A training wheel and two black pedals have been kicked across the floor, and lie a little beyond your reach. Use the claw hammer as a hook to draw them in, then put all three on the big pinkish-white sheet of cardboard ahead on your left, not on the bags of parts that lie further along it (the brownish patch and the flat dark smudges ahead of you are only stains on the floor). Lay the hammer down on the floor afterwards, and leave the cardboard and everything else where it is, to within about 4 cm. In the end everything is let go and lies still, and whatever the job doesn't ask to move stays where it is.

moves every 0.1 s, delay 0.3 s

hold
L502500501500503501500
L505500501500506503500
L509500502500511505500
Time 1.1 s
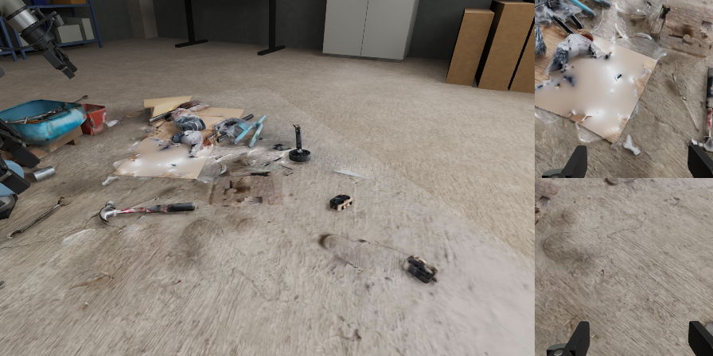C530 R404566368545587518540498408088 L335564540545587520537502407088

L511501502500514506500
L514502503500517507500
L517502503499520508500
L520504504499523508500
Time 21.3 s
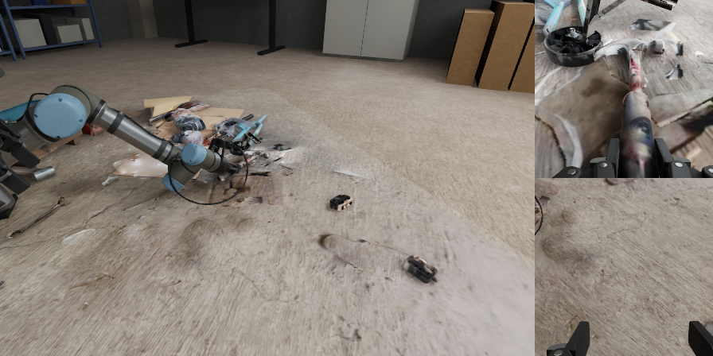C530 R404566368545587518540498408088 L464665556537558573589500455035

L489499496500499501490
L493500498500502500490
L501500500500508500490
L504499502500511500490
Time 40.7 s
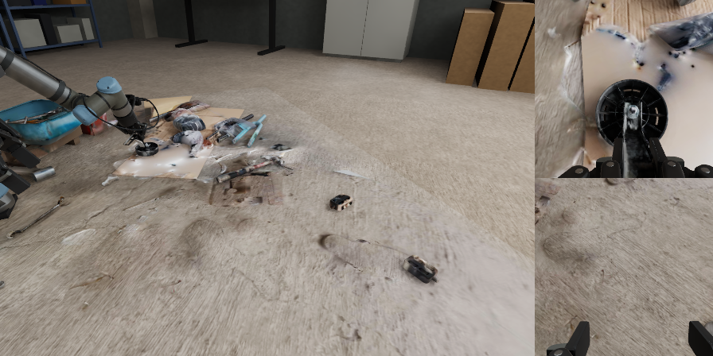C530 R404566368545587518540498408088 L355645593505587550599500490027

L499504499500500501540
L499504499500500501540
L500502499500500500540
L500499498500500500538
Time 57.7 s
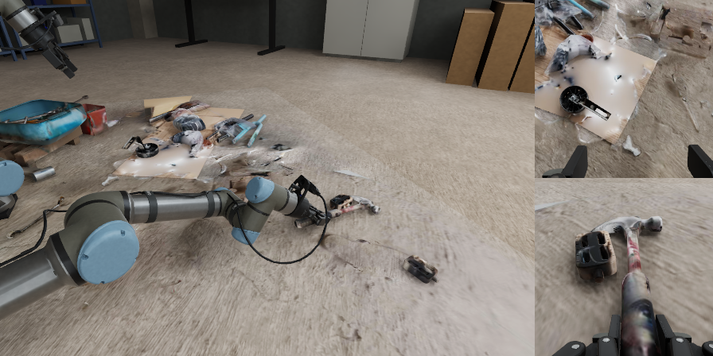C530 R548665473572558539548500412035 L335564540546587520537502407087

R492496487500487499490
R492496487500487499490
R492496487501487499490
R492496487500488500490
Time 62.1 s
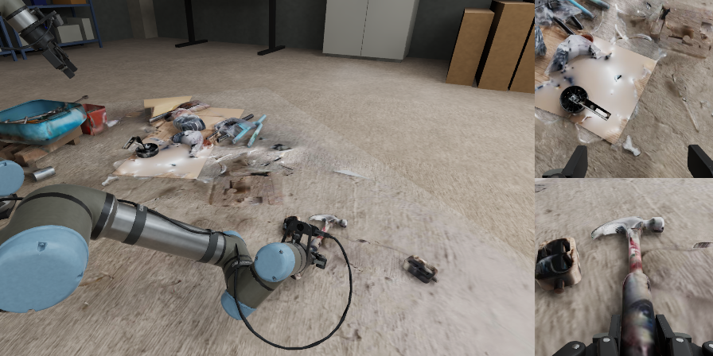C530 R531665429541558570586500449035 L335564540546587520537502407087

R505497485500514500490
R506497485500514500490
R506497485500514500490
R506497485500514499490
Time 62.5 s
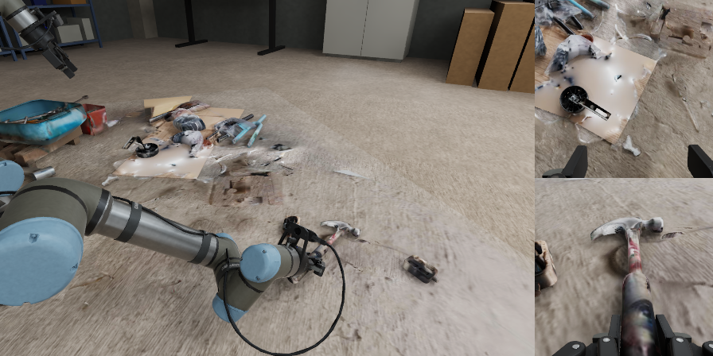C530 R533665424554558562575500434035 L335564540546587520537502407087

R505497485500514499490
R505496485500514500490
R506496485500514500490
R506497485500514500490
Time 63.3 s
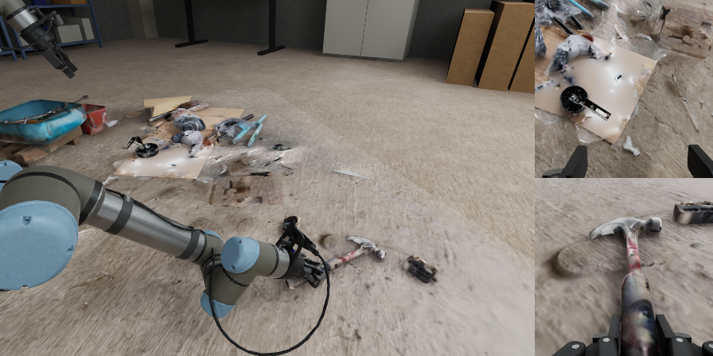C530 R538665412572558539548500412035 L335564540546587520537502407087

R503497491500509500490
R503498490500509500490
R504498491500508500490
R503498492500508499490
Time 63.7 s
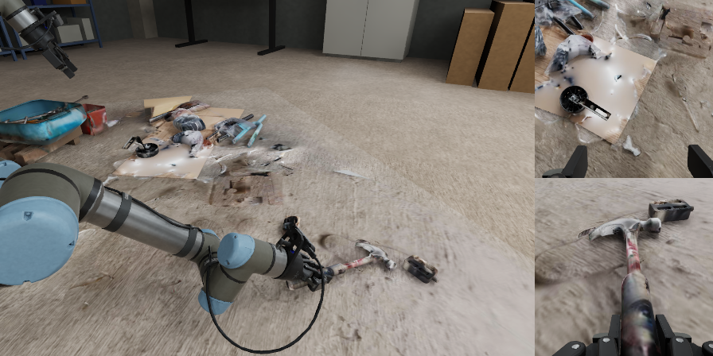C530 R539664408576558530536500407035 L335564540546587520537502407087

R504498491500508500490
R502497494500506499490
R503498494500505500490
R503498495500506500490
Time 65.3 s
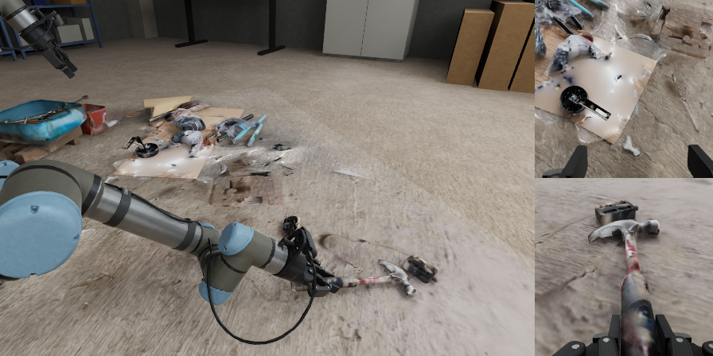C530 R543664400581557509511500401035 L335564540546587520537502407087

R502501498
R501501498
R501501499500501500490
R502501499500502500490
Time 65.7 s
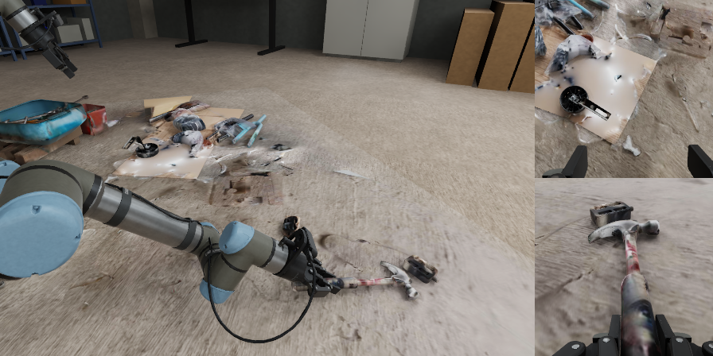C530 R544664399582557507508500400035 L335564540546587520537502407087

R503501499
R502501500499502500490
R502501499
R502501499500502501490
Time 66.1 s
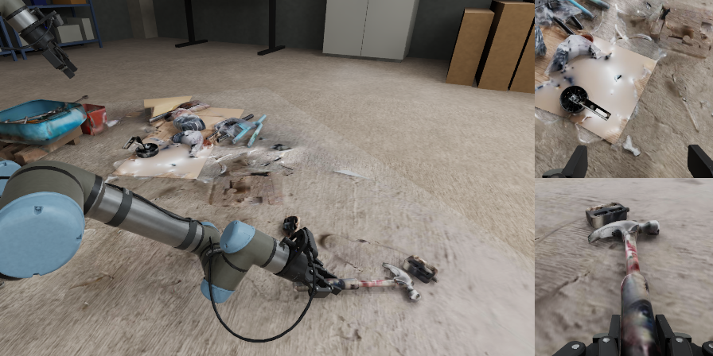C530 R545663399582557506507500400035 L335564540546587520537502407087

R501501499
hold
hold
hold
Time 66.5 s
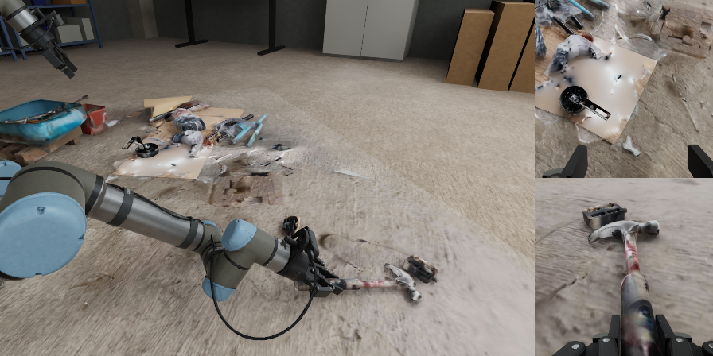C530 R545664399582558504505500400035 L335564540546587520537502407087

R505501497500504500490
R511501495500508500490
R516500494500511500490
R515501495500511500490
R515501495500511500490
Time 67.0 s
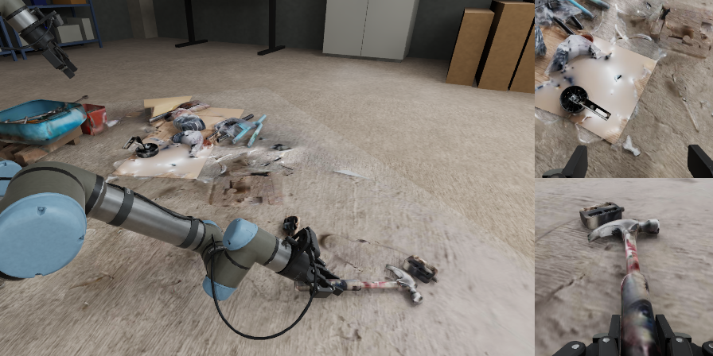C530 R547664398582558500500500400035 L335564540546587520537502407087

R515501495499510500490
R515500496499509500490
R515501496500509500490
R515501496500509500490
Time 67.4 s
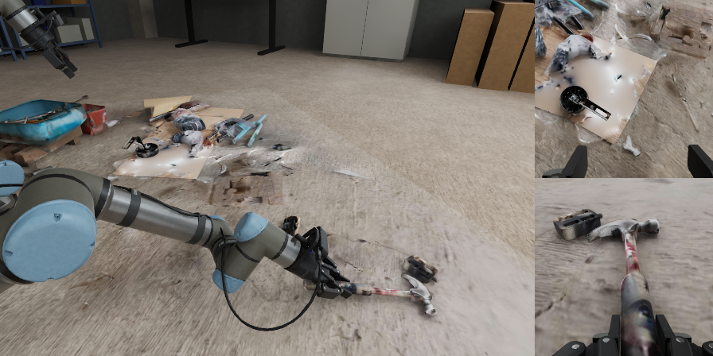C530 R553664396581558489486500401035 L335564540546587520537502407087

R516501496500508500490
R515501497500507500490
R515501498500507500490
R515501497500506500490
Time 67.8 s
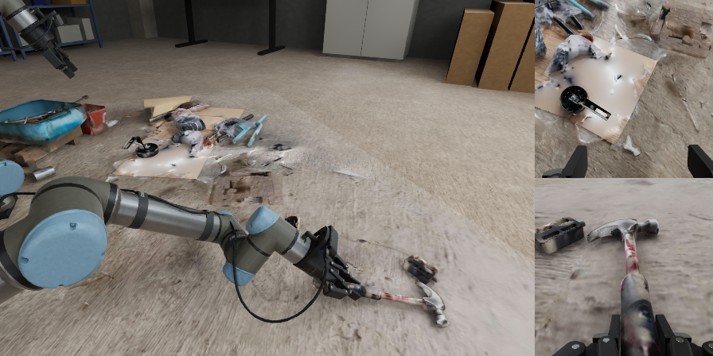C530 R558664394579558480475500403035 L335564540546587520537502407087

R516501498500505500490
R516500499500503500490
R516500499500503500490
R516501500
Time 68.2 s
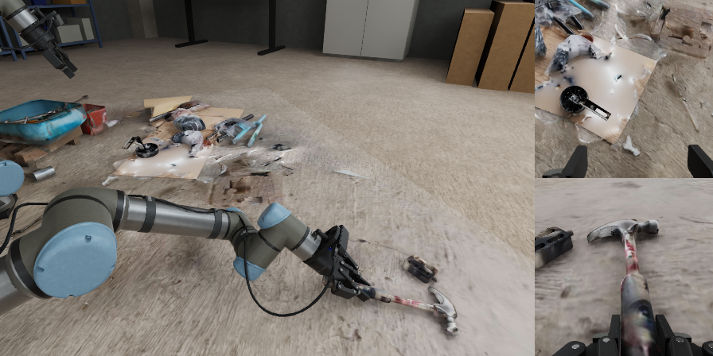C530 R564664393578557474468500405035 L335564540546587520537502407087

R516501501500500500490
R516501502500497500490
R515501504500494500490
R515501506500491500490
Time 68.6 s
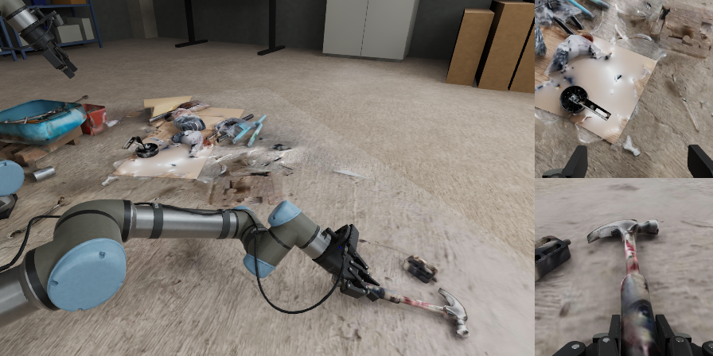C530 R570664393577557472466500406035 L335564540546587520537502407087

R514501508500489500490
R512501509499487500490
R509501510499486500490
R506501509500485500490
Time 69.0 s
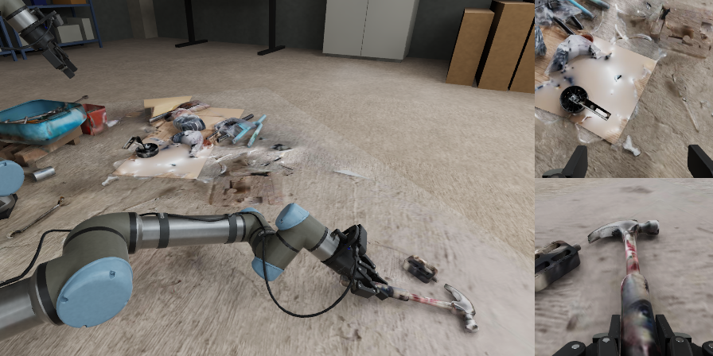C530 R575664395579557480475500403035 L335564540546587520537502407087

R504500508500485500490
R497501504500486500490
R491496502500487500490
R486496499500487500490
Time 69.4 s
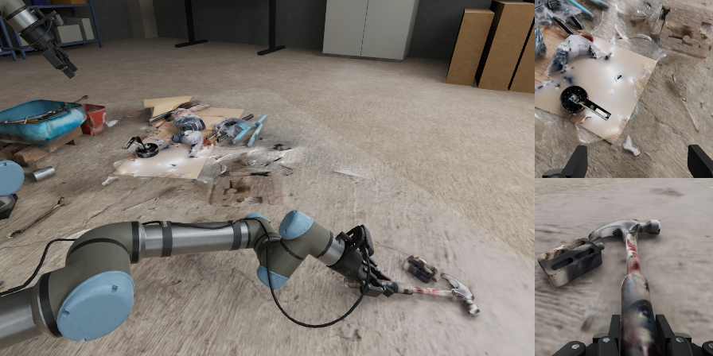C530 R578665397581558494493500400035 L335564540546587520537502407087

R485495499500487500490
R485496498500488499490
R485495498500488499490
R485495498500488499490
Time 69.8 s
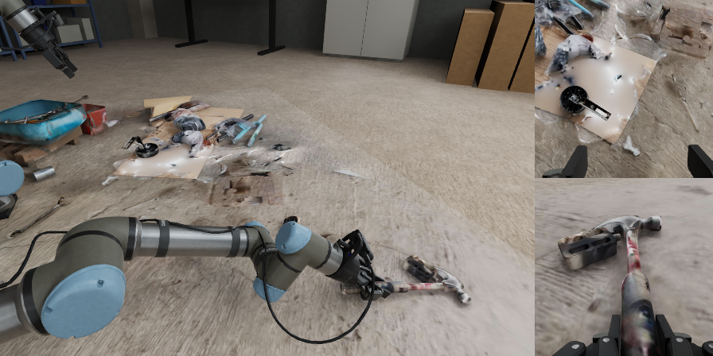C530 R574665397581558508510500400035 L335564540546587520537502407087

R484495498500487500490
R484495498501488500490
R485496498500488500490
R485496498500488499490
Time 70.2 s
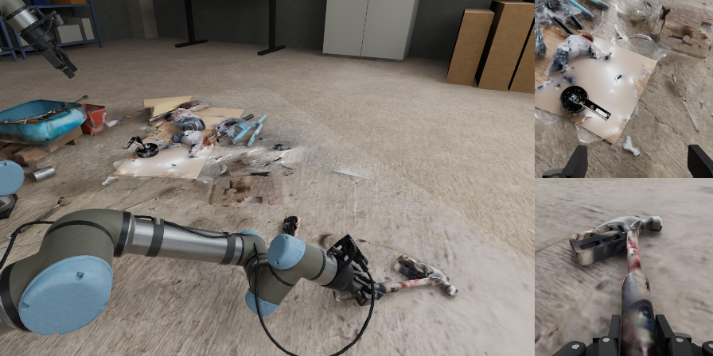C530 R568665396579558520525500403035 L335564540546587520537502407087

R485496498500488499490
R484496498501488499490
R484496498500489500490
R484496498500488499490
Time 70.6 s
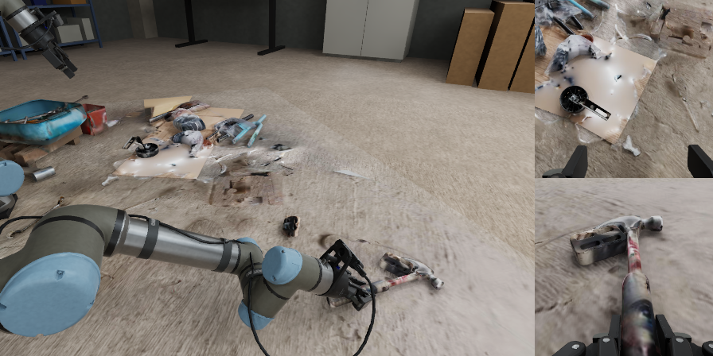C530 R562665395575558532539500408035 L335564540546587520537502407087

R484495498500489499490
R484496498500488499490
R484496498500489500490
R485496497500489500490
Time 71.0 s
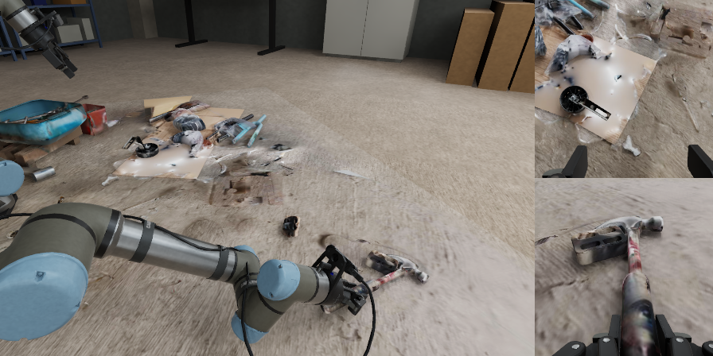C530 R556665394570558542552500414035 L335564540546587520537502407087

R484497497500490500490
R484497497500489500490
R484497498500489500490
R484497498500490499490
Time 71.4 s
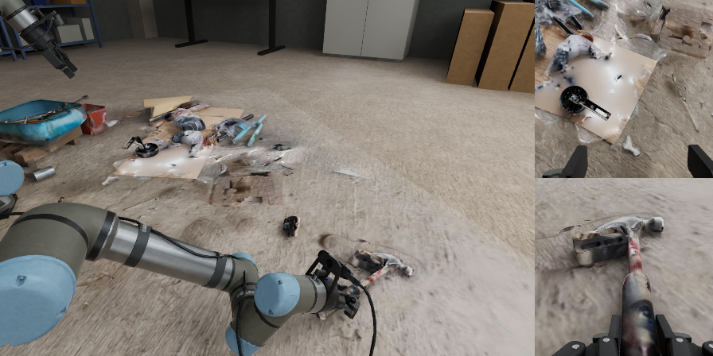C530 R551665393563558551563500422035 L335564540546587520537502407087

R484497498500490499490
R484496497500490499490
R484496497500490500490
R483497497500491500490
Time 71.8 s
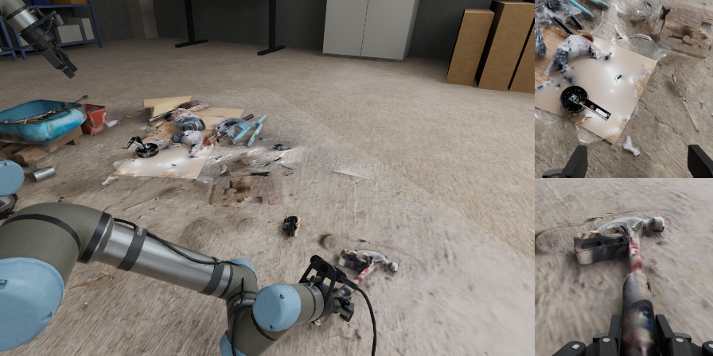C530 R545665392557558559572500431035 L335564540546587520537502407087

R484497498501491500490
R484497497501491500490
R484497497500491500490
R483497497500492499490
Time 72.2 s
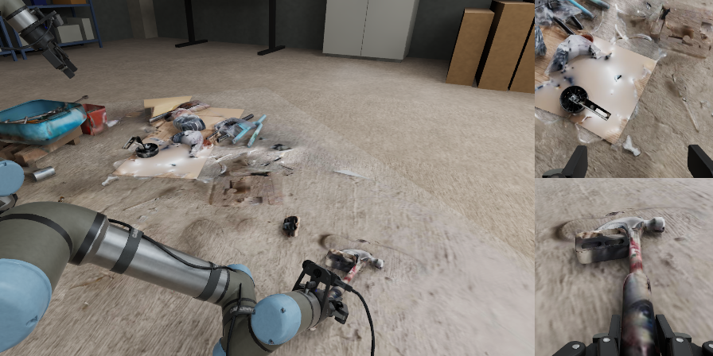C530 R539665391549558565580500440035 L335564540546587520537502407087

R484497498500492499490
R484497498500493499490
R484497497500494500490
R489497498500499500490
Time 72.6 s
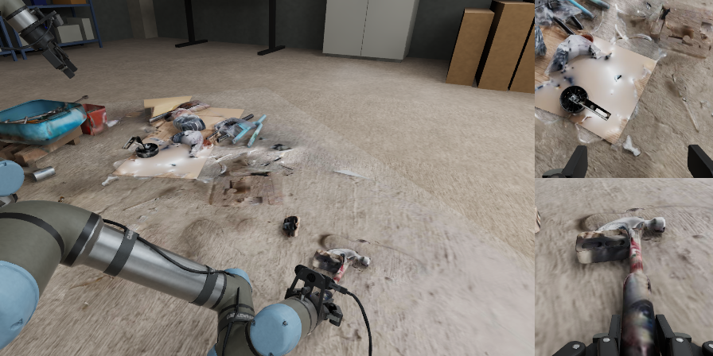C530 R534665390543558570585500447035 L335564540546587520537502407087

R494497498500503500490
R502497500500508500490
R506497501500511500490
R509497502500514499490
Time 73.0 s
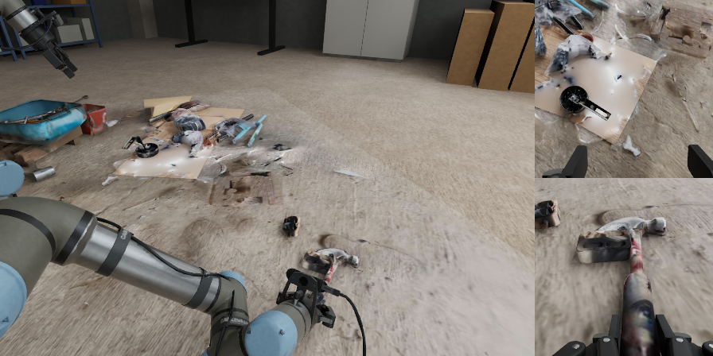C530 R529665388540558571587500451035 L335564540546587520537502407087

R509497502500515499490
R509497502500514499490
R510497501500513500490
R512498500500513500490
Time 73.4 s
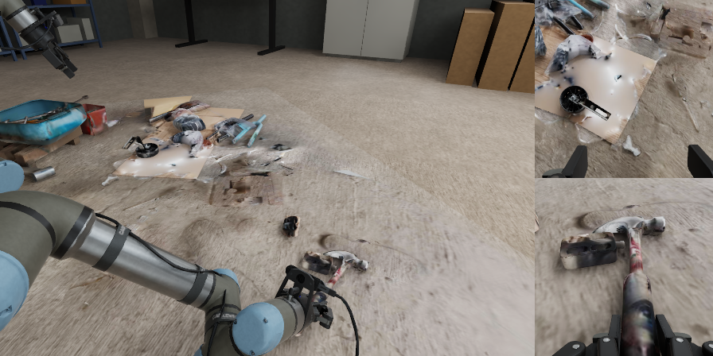C530 R531665388551558563578500437035 L335564540546587520537502407087

R514499499499513501490
R516500498499513501490
R516502497499512502490
R513502498499510501490
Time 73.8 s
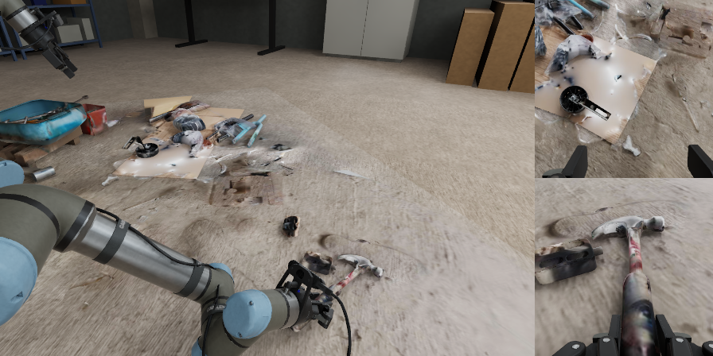C530 R535665388561558554566500425035 L335564540546587520537502407087

R510503499499508501490
R505502500500504500540
R502501501500502500540
R500501501500500500540
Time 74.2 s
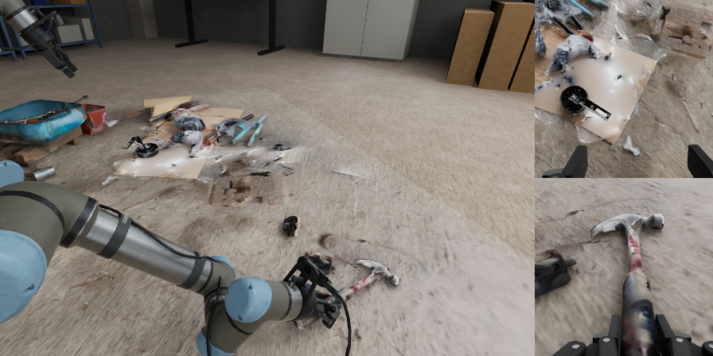C530 R540665387567560544555500417035 L335564540546587520537502407087

R500501501500500500540
R500496501500499500533
R500492501500500500521
R500488500500500500510
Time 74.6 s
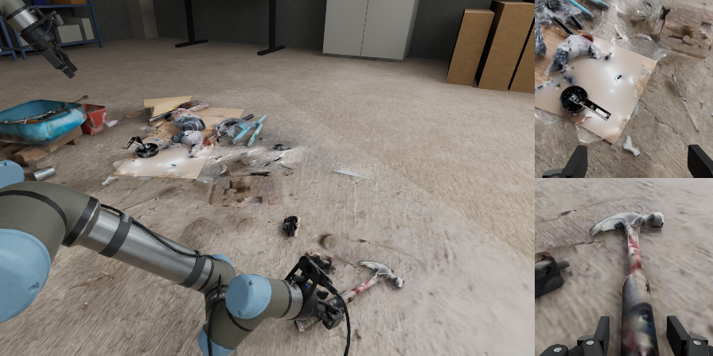C530 R541666387567560543554500416067 L335564540546587520537502407087

R500483500
R499483501
R499482500
R500483500
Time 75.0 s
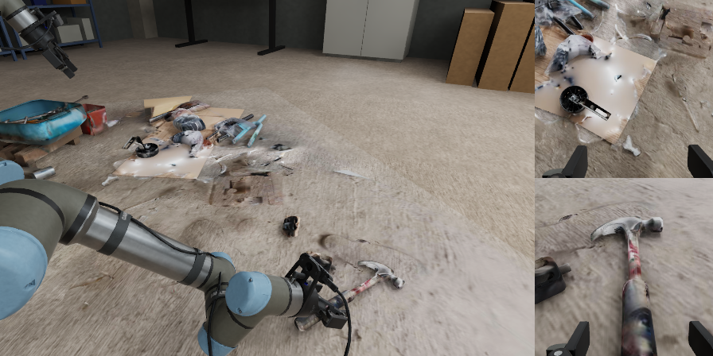C530 R541662387567560543554500416088 L335564540546587520537502407087

R500483500
R500486500
R500487500
R499493500
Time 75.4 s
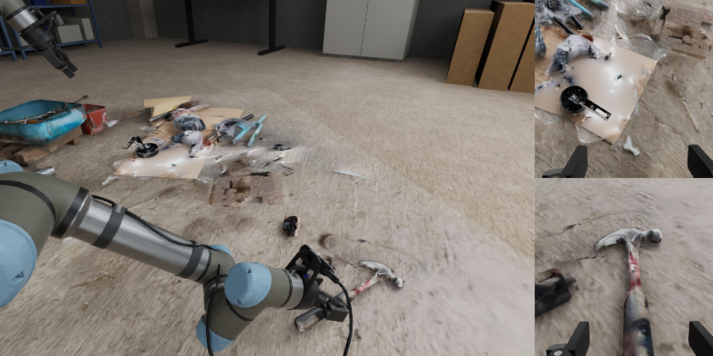C530 R541657387567560543554500416088 L335564540546587520537502407087

R499496500
hold
hold
hold
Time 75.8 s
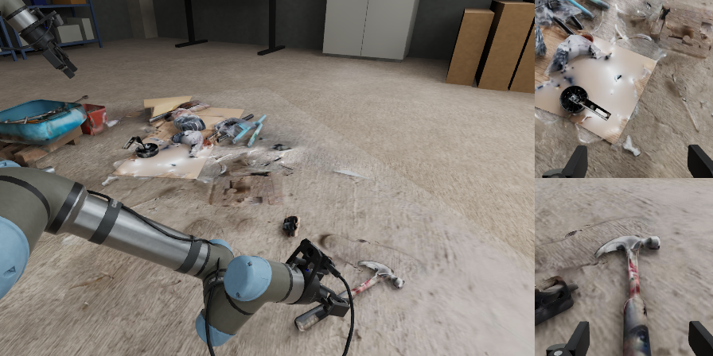C530 R541654387567560543554500416088 L335564540546587520537502407087

hold
hold
hold
hold
R501501502500501502500
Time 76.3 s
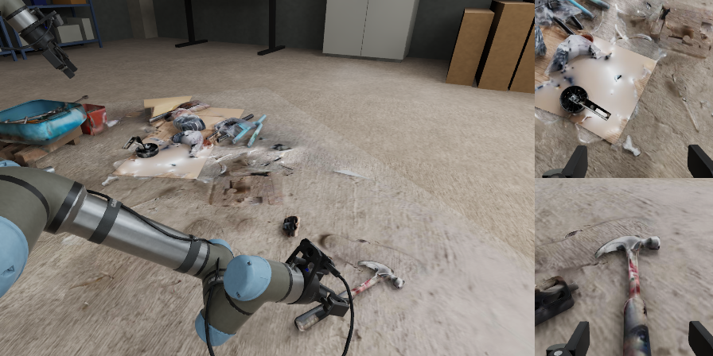C530 R541653387567560543554500416088 L335564540546587520537502407087

R503503506501503504500
R506504513501507508500
R507506520502512511500
R507510525502516515500
R506509529502519517500
R504509532501521518500
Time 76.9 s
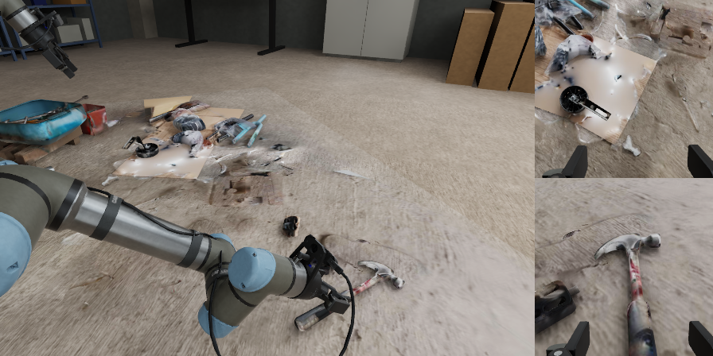C530 R542654391565565539547505412088 L335564540546587520537502407087

R500508533500523517500
R496504534498525516500
R492501533497525514500
R489496532495526512500
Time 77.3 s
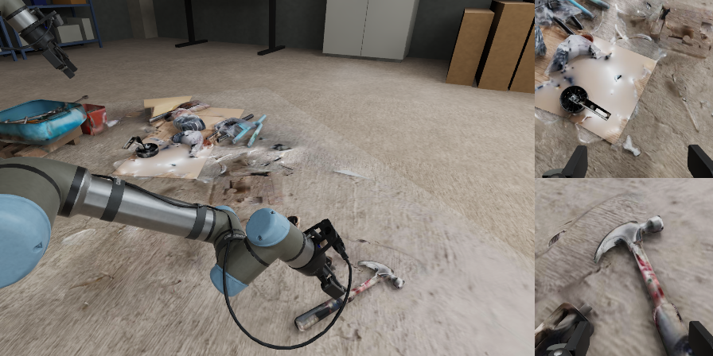C530 R544656402558578524521514403088 L335564540546587520537502407087

R486494529495525509500
R485490527494523507500
R484489524494520505500
R485487521494518503500
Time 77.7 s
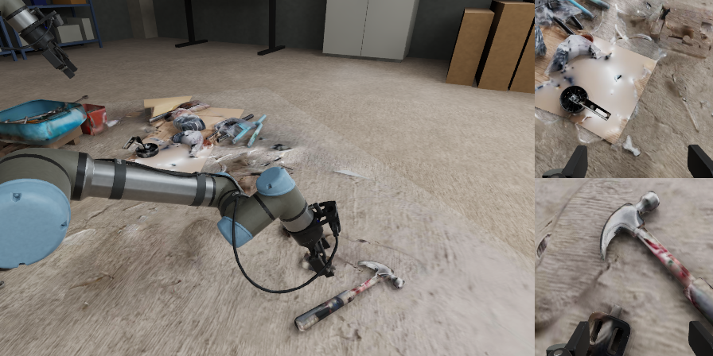C530 R540654413549587502487510401088 L335564540546587520537502407087

R487488516495515501500
R490491512496511500500
R494495507497506500500
R497500504498503500500
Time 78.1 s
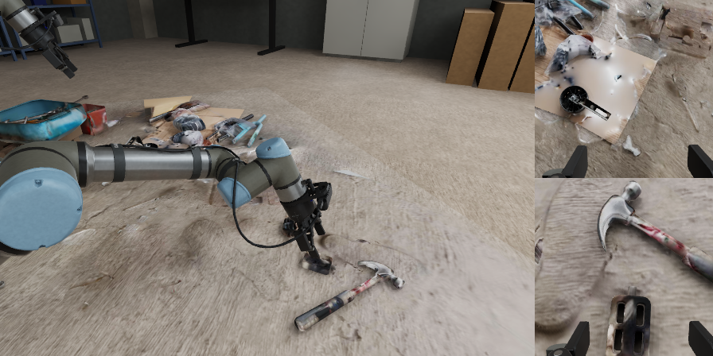C530 R534649421544589485464502407088 L335564540546587520537502407087

R500502501
R500503501
R500503500
R500504500
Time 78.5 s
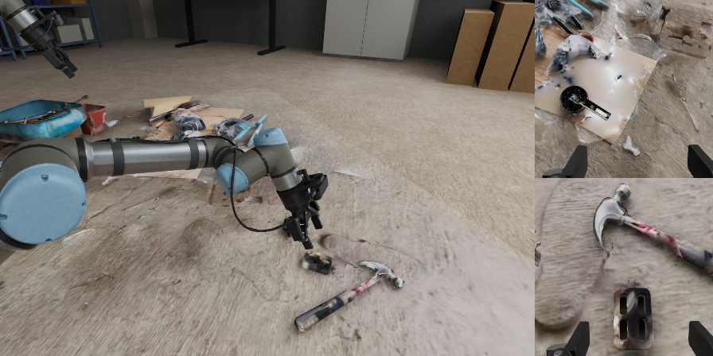C530 R533647423543588480459500409088 L335564540546587520537502407087

R500503500
hold
hold
hold
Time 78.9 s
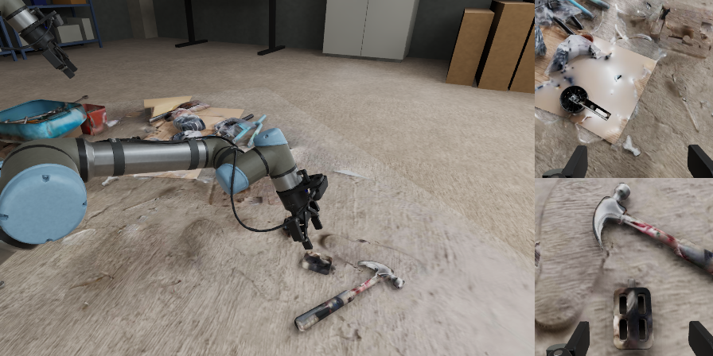C530 R533648423543588480458500409088 L335564540546587520537502407087

R501506500
R502511500
R502516499500499500500
R501517499
R501517498500498500500
